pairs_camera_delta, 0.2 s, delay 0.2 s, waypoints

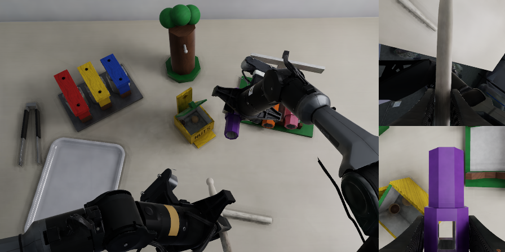R 111 -36 845, -28 19 94, 91 37 20, 38. L 51 176 608, 65 24 72, 65 -66 -36, 14. Camera 856, 0 -41 -91

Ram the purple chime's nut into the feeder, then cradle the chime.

R: position x=+30 y=-30 z=+29 rotation rx=+6.7 ry=+12.4 rz=-4.9 grip=-11 | L: position x=+0 y=+0 z=+0 rotation rx=+0.0 ry=+0.5 rz=+0.3 grip=-14
